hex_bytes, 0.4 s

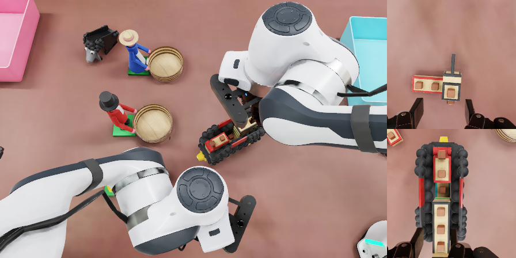R 132 690 311, 0 100 2, -49 -2 87, 36. L 21 783 70, 6 100 -1, -46 2 -89, 52. Camera 896, -2 93 36, 100 2 0

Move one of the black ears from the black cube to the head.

8008008008008008009918128037F87FD7F782068A
